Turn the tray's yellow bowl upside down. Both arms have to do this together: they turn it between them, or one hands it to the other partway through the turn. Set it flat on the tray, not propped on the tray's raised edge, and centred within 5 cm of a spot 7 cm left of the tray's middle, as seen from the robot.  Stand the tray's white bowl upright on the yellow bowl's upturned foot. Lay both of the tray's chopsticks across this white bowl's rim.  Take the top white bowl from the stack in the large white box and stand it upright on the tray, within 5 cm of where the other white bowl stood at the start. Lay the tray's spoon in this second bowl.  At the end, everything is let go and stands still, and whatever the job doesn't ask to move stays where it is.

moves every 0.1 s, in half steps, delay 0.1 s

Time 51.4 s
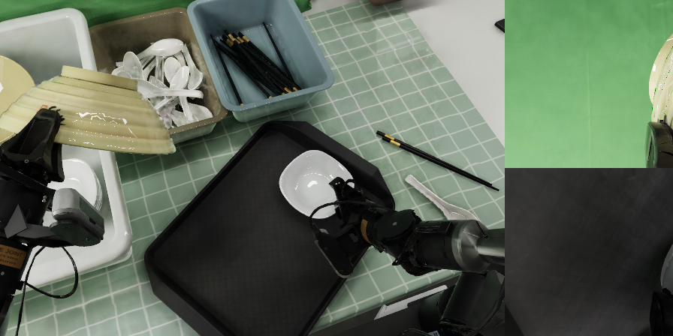C563 R540679325482580557441445559006 L447597316519494598498600507005

R503502499500498500494
R501502498498498499494
R503502497
R503502497
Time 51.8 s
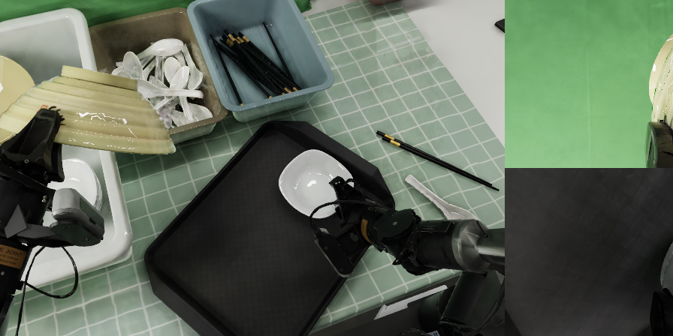C563 R540679325482580557440445558006 L447597316519494598498600507005

hold
hold
R503502499
R503502499
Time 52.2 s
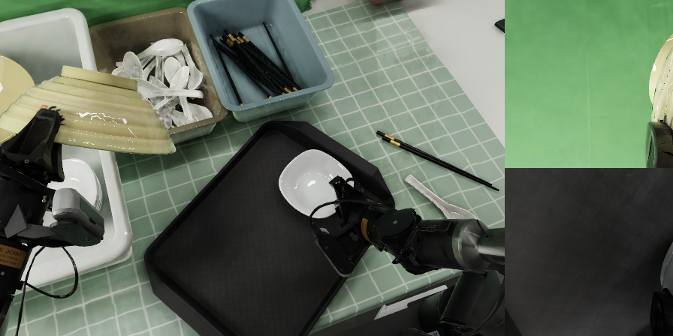C563 R540679325482580557440445558006 L447597316519494598498600507005

hold
hold
hold
hold
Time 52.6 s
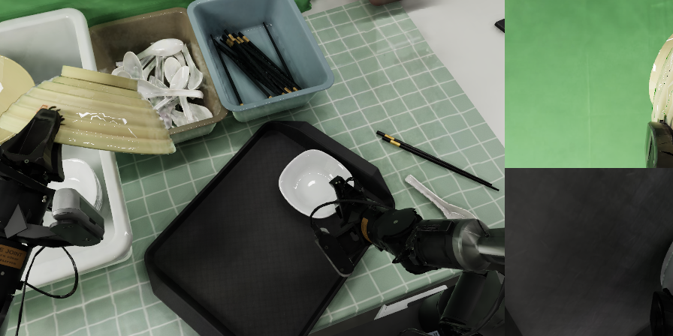C563 R540679325482580557440446559006 L447597316519494598498600507005

R503496499 L515502501500504500496
R504492499503502499494 L530506499500508500496
R507480498 L556512497497514501496
R509470499504504501494 L577518496497518501496
R510466501504504501495 L580520495497520501496
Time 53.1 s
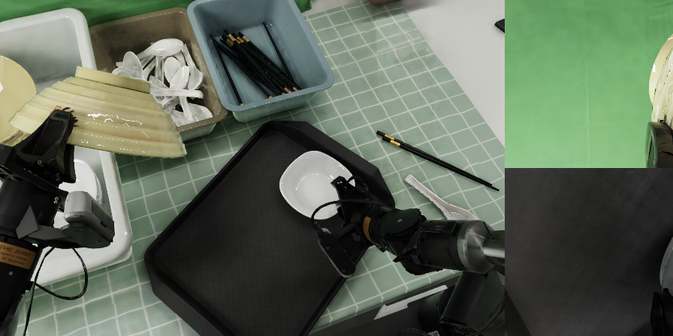C563 R541677324483581556440446559005 L455598315525494597499600507005

R513460504505510504495 L580522495495520503496
R516452508509512505495 L584522494497520501496
R520444511511514506496 L591518492497522501496
R513450511511512506496 L570512494499516502496
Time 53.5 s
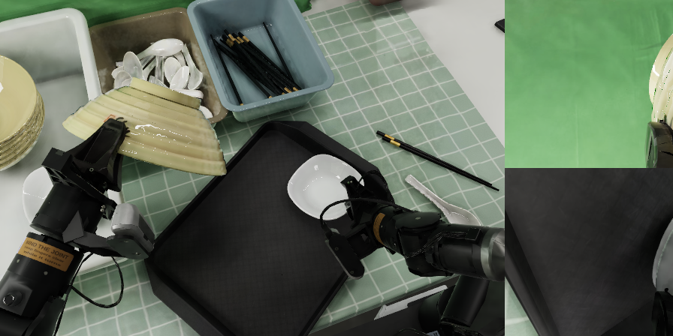C563 R545673323485580558443445561003 L468602315536497593498600504005

R518448510512516508497 L567514495500516500496
R524442510515520511497 L573514495502518501496
R530434510516524514497 L587516493502522501496
R524448510513520513497 L566510492502516501496
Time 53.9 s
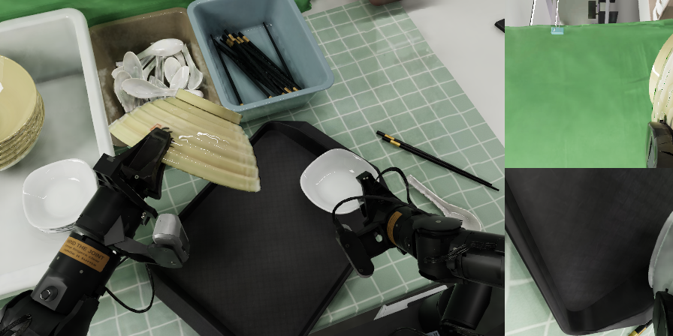C563 R550667323488577563448441562003 L480606314545500589498600502005

R525452508511520512497 L559520494504516501496
R525450508513520513497 L559530494504514499496
R529446508515522513497 L568542493504518499496
R520456509511518510497 L551532492502514501496
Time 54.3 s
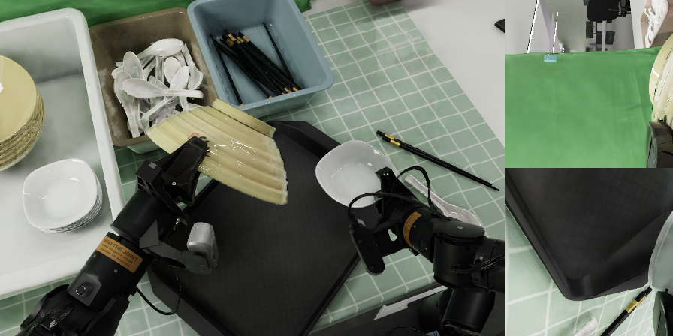C563 R556663323492574567456437564003 L489612314552500585498600502005

R511462510509514509497 L543542491502512501496
R505464510509510511497 L543550491502512501496
R503464509511510512497 L550564489503514499496
R501466509509510511497 L542552489502512501496
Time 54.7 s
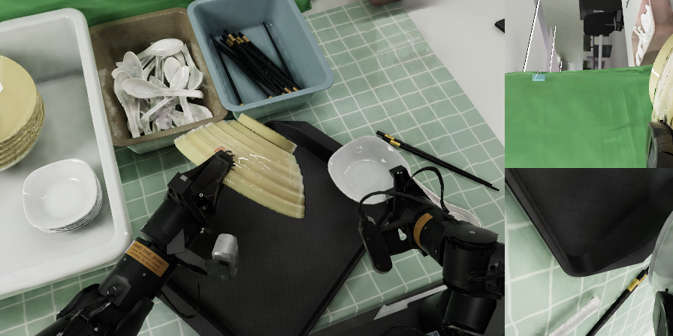C563 R559661323494572569459435564003 L496621314556501583497600501005

R499468510507508511497 L540546488503512499496
R494470511508506509497 L535538489503512499496
R492472510508504509497 L533534490503512499496
R492472510508504509497 L529530489503510499496
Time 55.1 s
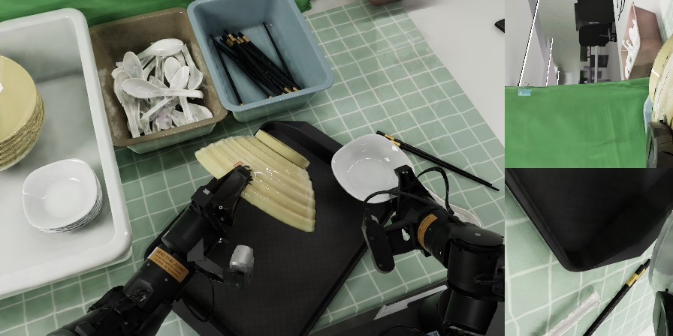C563 R560660323494572569461435565003 L500630313559502580497600500005

R492472512508504509497 L527524488503510499496
R492476510506504508497 L523520489503508499496
R496484507504502506497 L521516488503508499496
R499492504 L519514487503508499496
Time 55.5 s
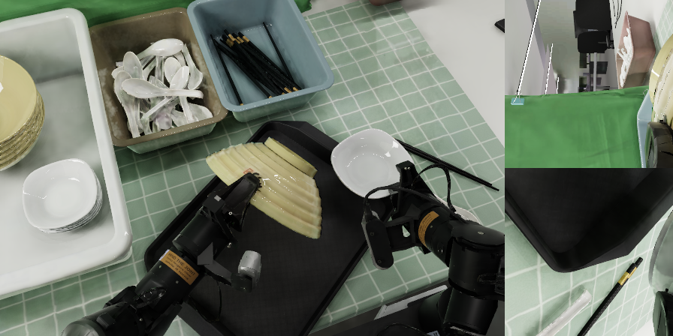C563 R559657324493570571464432564003 L503634313561502579497600500005

L517512487503506499496
L517512487503506499496
L516510489501506498496
L511506491
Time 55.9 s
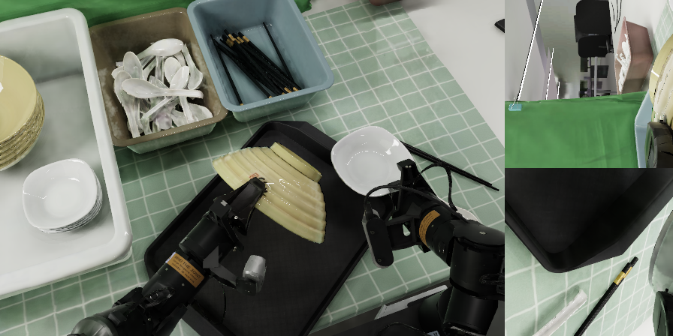C563 R558657324492570571465431563003 L505636313563501578497600501005

L509502491
L508500490
L508500490
L508498490
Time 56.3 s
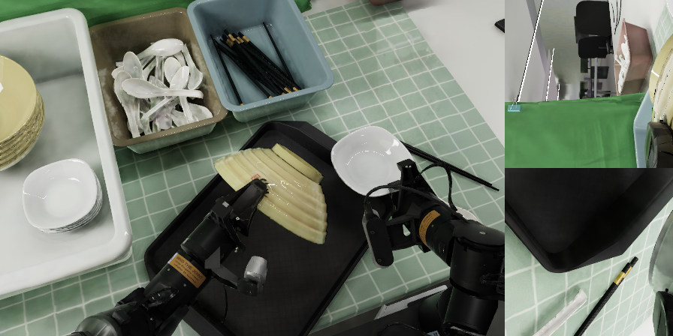C563 R558657324492569572465431563003 L505637313563501578497600501005

L508498490
L507500492
L504500495
hold
hold
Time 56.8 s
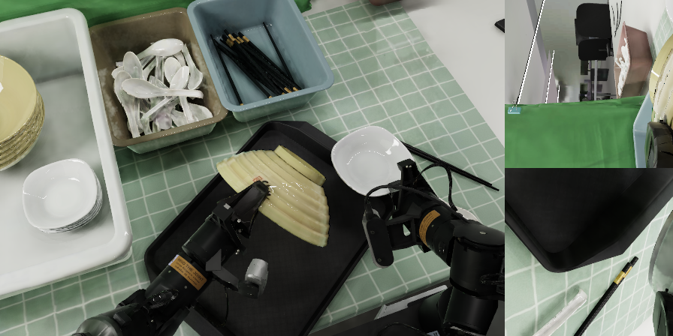C563 R558656324493569572465431563003 L506637312564501577498600501005

hold
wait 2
L497492497499500502540
L494486492499502504540
L487492483494502506540
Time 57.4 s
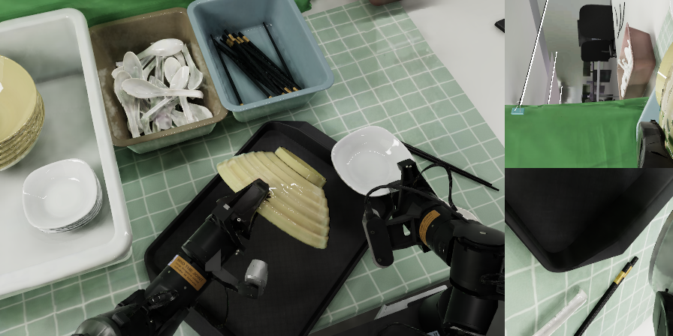C563 R558656324493569572465431563003 L506633311564497577500600503034

L480510479487500513540
L471528473482500515540
L468542468479500518536
L466558468475500523520
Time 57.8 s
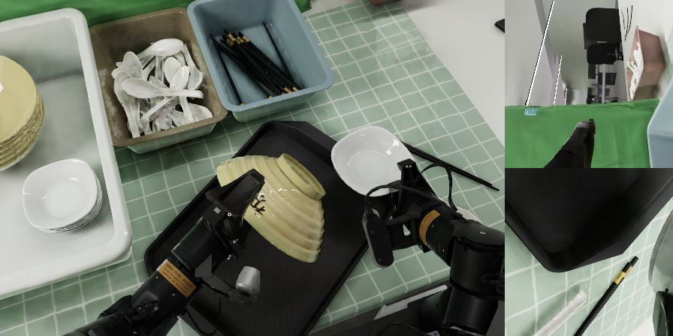C563 R558656324493569572465431563003 L503630307565499576498600502092

L466564468473498525507
L467570472470498526500
L467572472470498528500
L466584474467498529500
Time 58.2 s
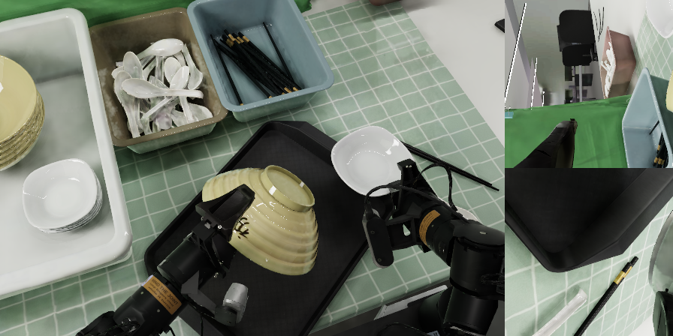C563 R558656324493569572465431563003 L499636302565513575489599492099

L467596472467498531500
L468604475467498529500
L470606475469498530500
L470604477470498528500
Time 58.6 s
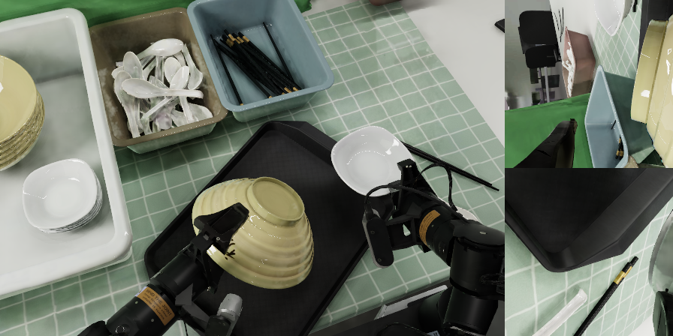C563 R558656324493569572465431563003 L496646298563529572479596480099

L472606478469498530500
L473602480470498528500
L473598480470498526500
L473588480473498525500
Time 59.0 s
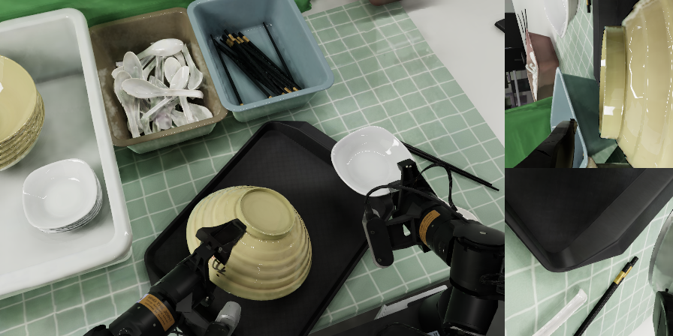C563 R558656324493569572465431563003 L494656296560542568470591471099

L473582480473498523500
L473578480475498523500
L473576479475498523500
L472568478479498518500
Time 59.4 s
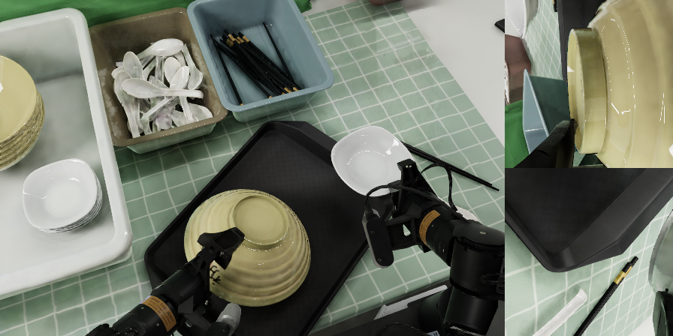C563 R558656324493569572465431563003 L493662295557549565465587465099

L468560475482498515500
L468550475485496512500
L472540478488498511500
L473530479491498509500
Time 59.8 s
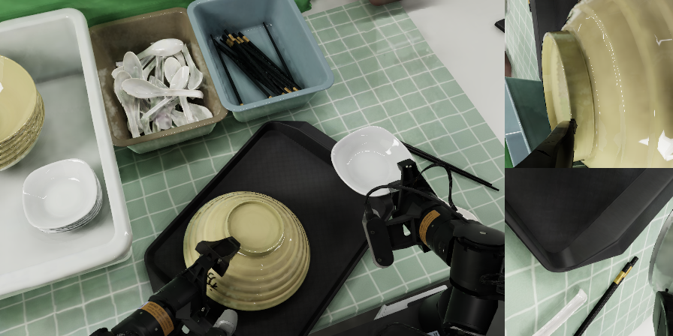C563 R558656324493569572465431563003 L490667292555554563462584461099

L472524478491498509500
L470512475491498508500
L469506473491498508500
L480504477486500510500
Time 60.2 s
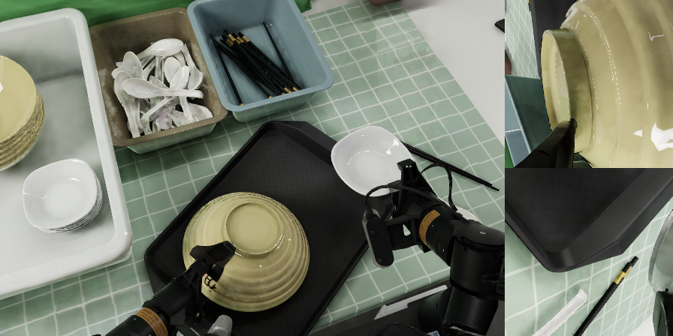C563 R558656324493569572465431563003 L489665290556553564462585462099

L494504481479502512500
L505484485473504516500
L509462491473504518500
L494442487473498523500
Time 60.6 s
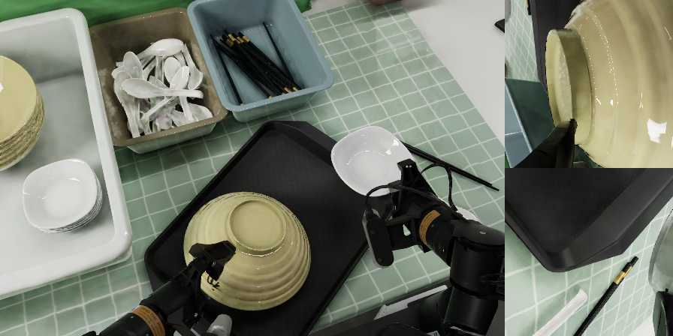C563 R558656324493569572465431563003 L490659290555559559459581457099

L475432485474494527500
L460444482477490526500
L455460483481490525500
L462494481482492522500
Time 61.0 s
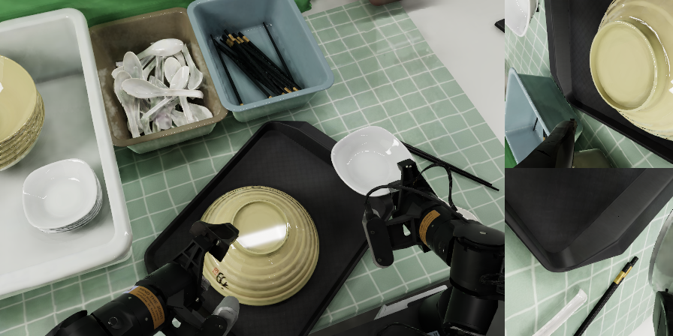C563 R558656324493569572465431563003 L489644290549566557455575451099

L470516484485494518500
L478526484487496513500
L480526485488498511500
L482526485488498511500
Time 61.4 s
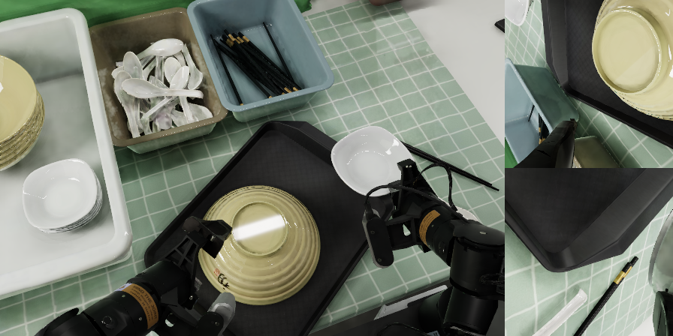C563 R558656324493569572465431563003 L488643290546568557454573449099

L481528487489498513500
L483524488491498509500
L488518492492498506500
L493512496494500504500
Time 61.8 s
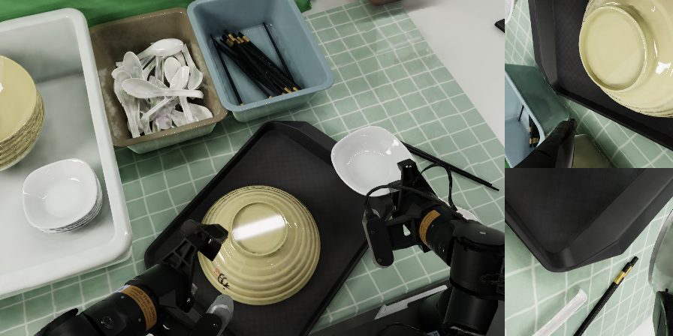C563 R558656324493569572465431563003 L486645288543572555452570447099

L495508496
L498506499
hold
hold
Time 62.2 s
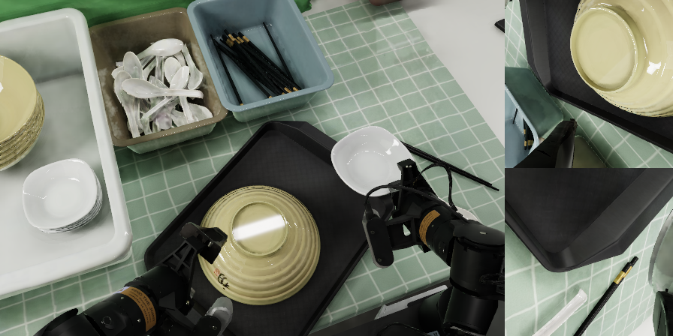C563 R558656324493569572465431563003 L486645288543573554451568446099

hold
L492502504498496499460
L485502508496492499460
L465504516490482499460
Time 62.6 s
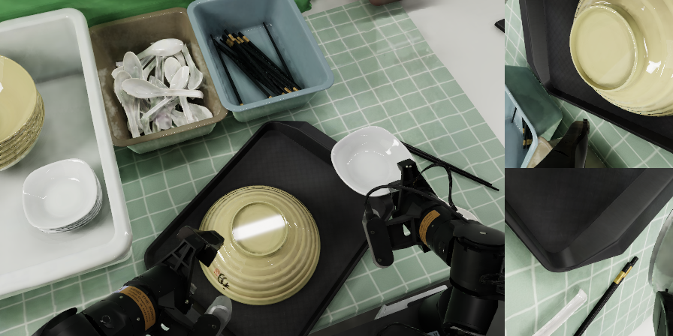C563 R558656324493569572465431563003 L485646288542573554452568445066

L447504520486474497460
R491494497500496500497 L434502522481468494466
R482490492500494500497 L430496521480464491483
R456478479500486500497 L433488518479464487500
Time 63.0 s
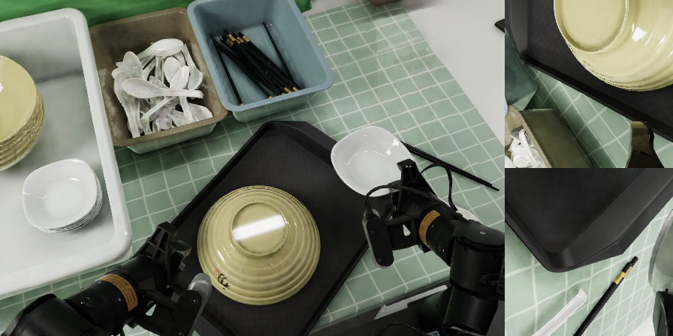C563 R558656324492569572464431563003 L474648292534578552464562430020

R438468471500480500497 L436484515480464483500
R449476477500486500497 L457484509487476487500
R447482474498484499497 L466480506490480486500
R439486469498480499497 L467478504492480485500
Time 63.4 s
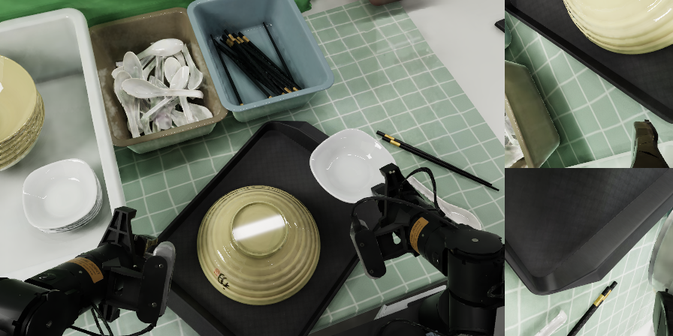C563 R549652320483569571458430558003 L465647294530582549481556419020

R429484466499476497497 L465476505491478482500
R422490463498476499497 L466470506494478479500
R420496463501474498497 L468466506495480477500
R418498460500474500497 L468464506497480478500
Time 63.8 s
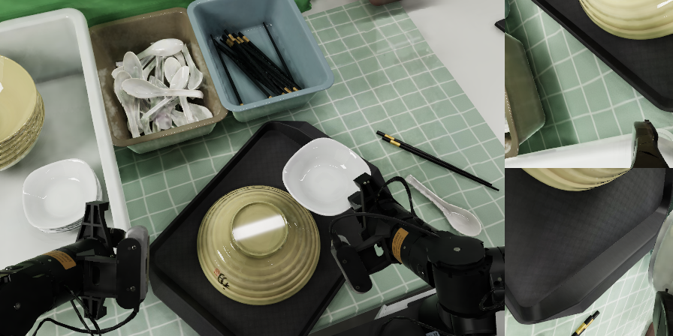C563 R537650314475570567449431552003 L458645295532581549499552414020

R414502461500472500497 L470458507500480475500
R416504462499472502497 L472456508502482475500
R423506464499474502497 L479456508504486476500
R442506472499480502497 L485464506504490482500
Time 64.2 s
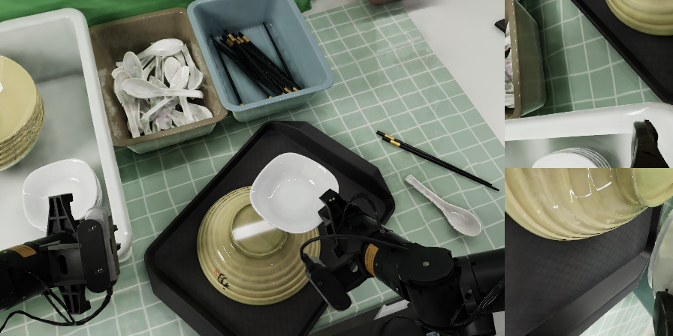C563 R525650309466570563441432544003 L453640296536578552516549414020

R453512478499484502497 L488464504505492485500
R460516480499488502497 L487464506507492485500
R466518482499490502497 L487462506509492486500
R470516484499490502497 L492464506508494488500
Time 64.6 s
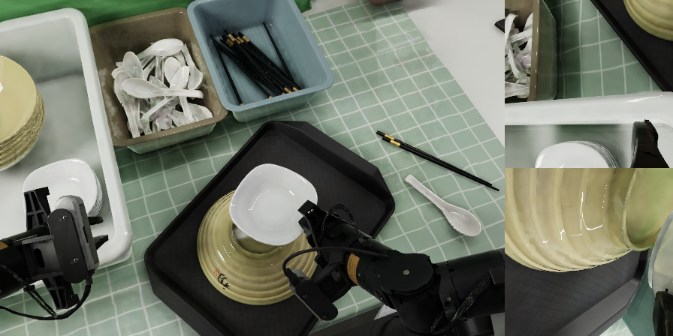C563 R519652306462570561438432540003 L449636298539573556526549417020

R475516485500492500497 L495468503508496490500
R483514488500494500497 L497474501506498494500
R488516492 L497476501506498496500
R490520492 L497476503506498496500
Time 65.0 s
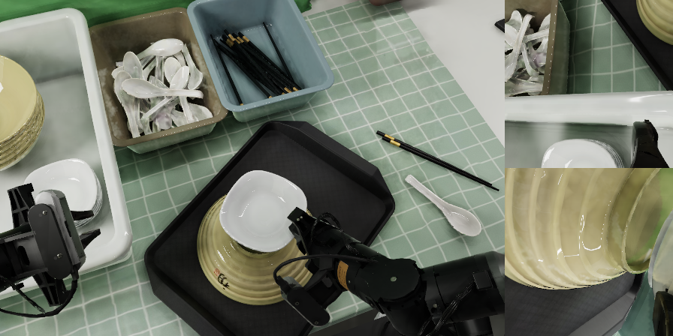C563 R517653305460569560438431538003 L448633298540571558530550419020

R492524493 L497474503508498494500
R494522494 L497476501508498496500
R496518494 L500482500505500497500
R498512493 L503486499
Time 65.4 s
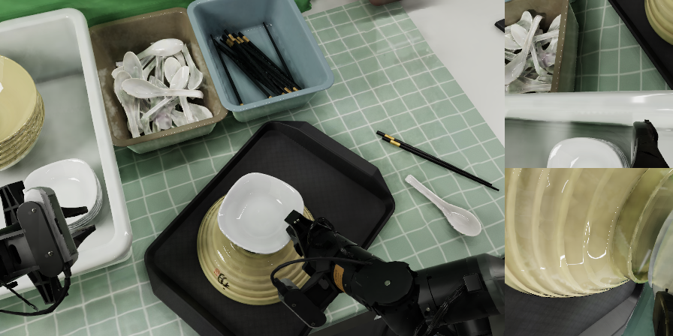C563 R516655305459569560438431538003 L447631299541569560533551420020

R498510493 L504488499
R498510493 L504488499
R497510495 L504488499
R499510496 L504490499
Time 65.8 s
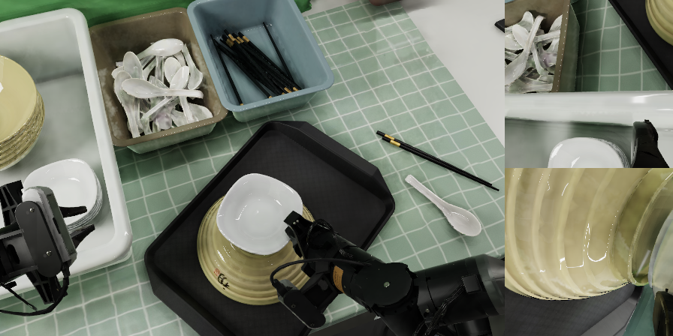C563 R516656305459569560439431537003 L447631299541568561533551420020

R501510496 L503492499
R501508496 L501496498
R501508496
R501506496
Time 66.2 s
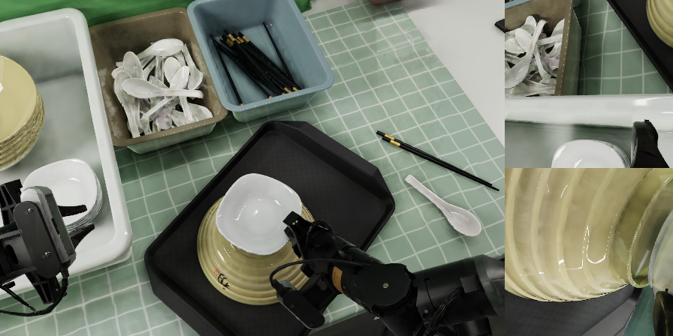C563 R515656305459569560439430537003 L447630299541568561532552421020

R501504496
R501504498
R503504499
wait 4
R502502501498498499525 L499502502499496497500
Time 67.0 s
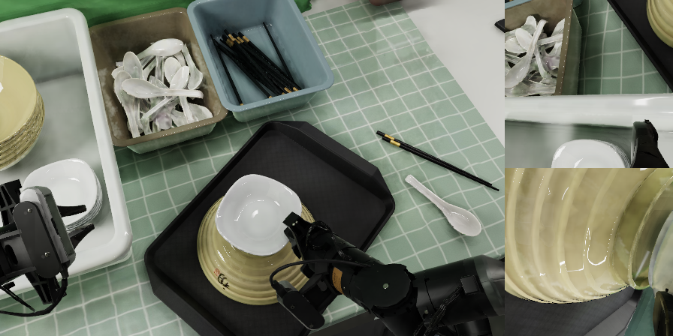C563 R515656305458569560439430537003 L447630299541568561533552421020

R502502501500498500525 L494502504497494495500
R504492495500500500517 L489504509494484487500
R504474495 L482506511489478482500
R516460490501506504500 L476508515485470474500
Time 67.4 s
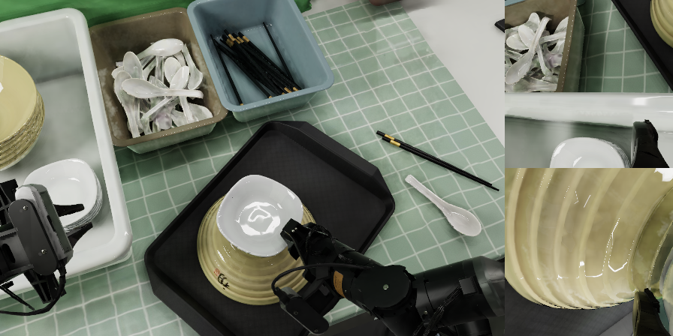C563 R516659302459571557435433536026 L446629299541567562540549422020

R525444487500508506500 L473512518482466471500
R542440506493518508500 L470512520481464468500
R556446523489526509500 L470514520481464468500
R563458544482534511500 L470510520482466471500
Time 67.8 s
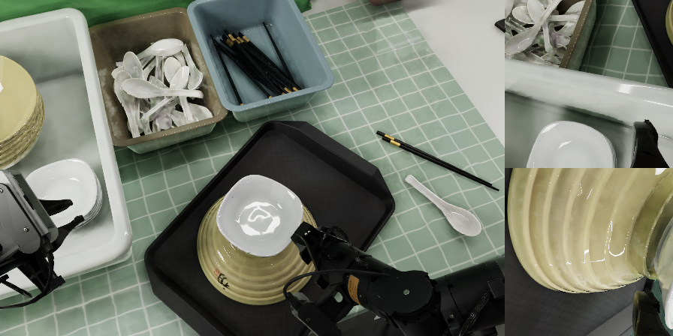C563 R522653301460573556438434542026 L441631302539566564561534428020

R566468560479538512500 L470510520484466473500
R551474551484532511500 L477508518486474479500
R547474549484530511500 L477508518486474479500
R548474554480530515500 L475508517487472477500
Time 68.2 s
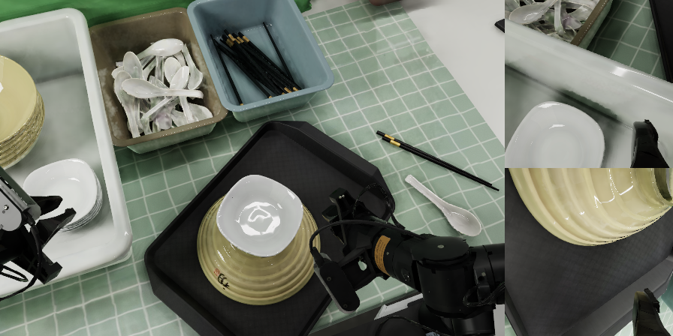C563 R533652309470578555449438560026 L438632304538566565574520436020

R536474544485524514500 L479508514489476482500
R538472544485524514500 L476508515488474479500
R542472550482528515500 L472508520485470476500
R531472540489520513500 L475508517489476482500
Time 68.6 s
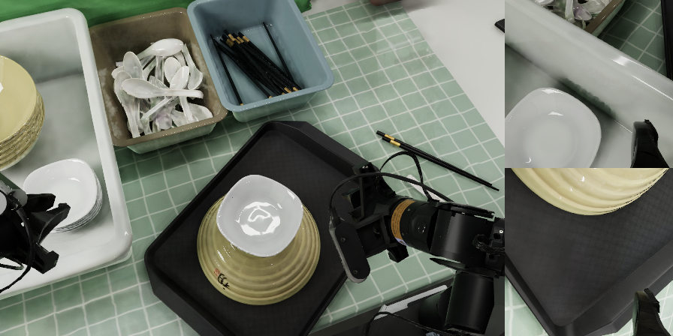C563 R542651317477584549463446575026 L435632305537566565584506446020

R532472542489520513500 L475508517487474481500
R542472552485526514500 L473508518488472479500
R535472545490522511500 L475508517489474482500
R538482544486522510500 L471508518489474482500
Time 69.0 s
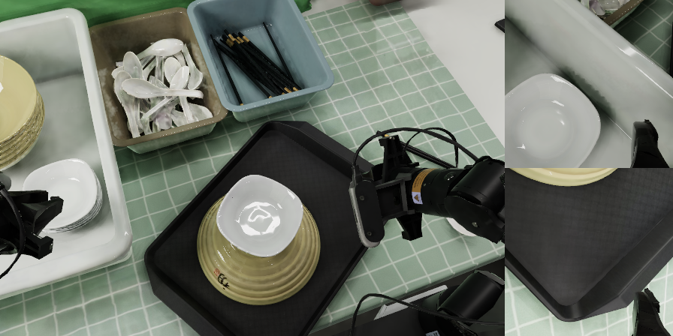C563 R548649324477586545477450584026 L432633307535567565591493458020

R547492547482526509500 L470508520487472481500
R545494542483524507500 L473508518489474484500
R543502542483524507500 L473510518489474482500
R550512546480528508500 L469512517487472481500
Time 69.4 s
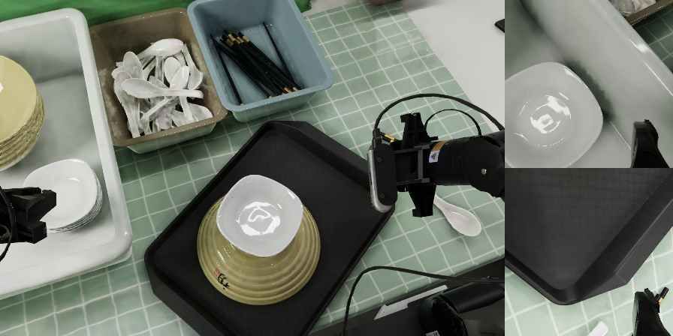C563 R555650331480590539490458590026 L429634309534567566594481471020

R547512543483526507500 L472512516489474484500
R546514545483524507500 L471516518489474484500
R549518548480526508500 L469520517489472484500
R546516545483524507500 L471522518489474484500
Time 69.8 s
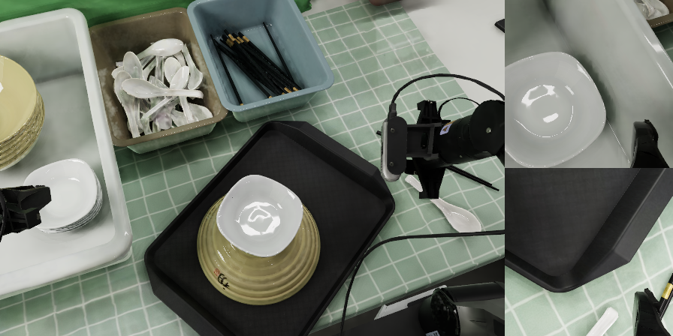C563 R564656338482593531506470595026 L426635311532568566594470485020

R547518547482526509500 L469524517489474484500
R551520551480528508500 L469526517487472481500
R546516545483526507500 L471524518489474484500
R548518545483528507500 L471524518489472482500
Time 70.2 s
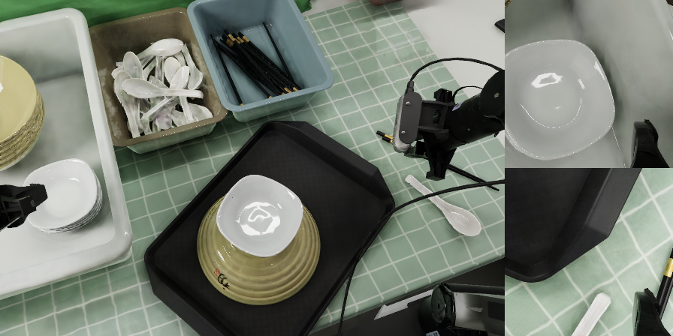C563 R572661347483596524521480596026 L423639312531570565591460500020

R550518546480528508500 L471524518489472482500
R548518545482528509500 L471524518490474484500
R542512539485526508500 L473522516492478487500
R534508530487522506500 L477518513493482489500
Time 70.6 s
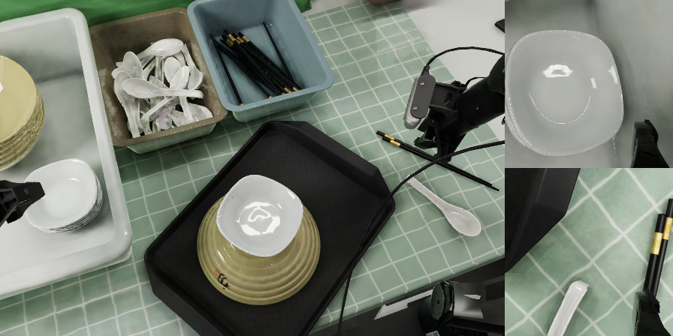C563 R579667354483597517535490593026 L420642314529570565586451514020

R528504524488518504500 L479516512494484492500
R523500520490516505500 L482514511494486494500
R520498517492512504500 L484512511496488494500
R519496513493510502500 L484510510497490497500
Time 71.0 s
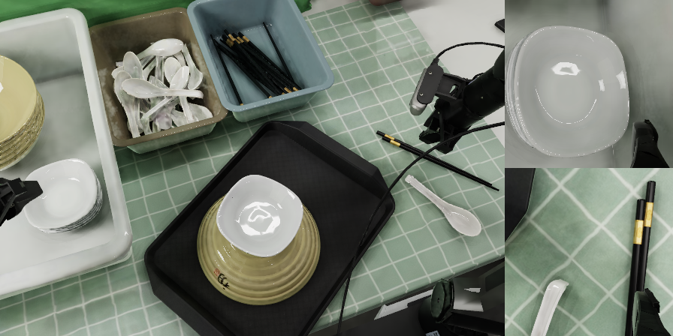C563 R583669357482597513542496590026 L418644315528571565582447522020

R517494512495510503500 L485512508497492497500
R515492511495510503500 L485510508497492497500
R516494509495508503500 L485510508497492497500
R516492509495508503500 L487510508498492499500
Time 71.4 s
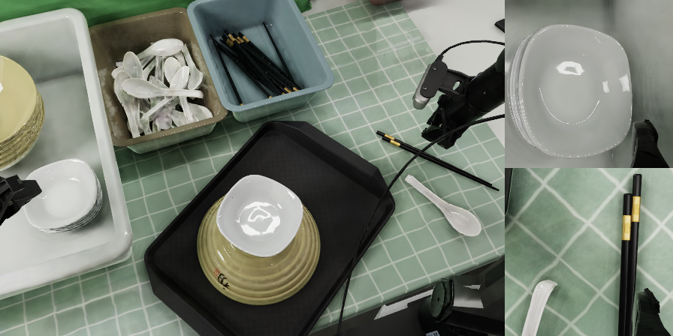C563 R585671359481598511546499589026 L417645315528571564580446525020

R513490506496506501500 L489508507498494499500
R508488503 L489506507
R506488500 L492506506
R506488500 L492506506
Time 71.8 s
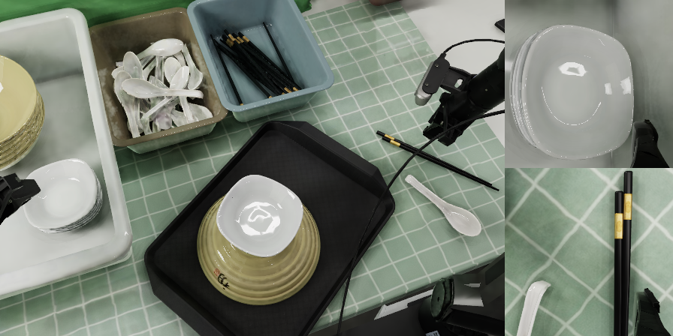C563 R586671360481598510548500588026 L417645316528571564579445527020

R506486500 L492506504
R506486500 L494506504
R504488499 L495504503
R504492499
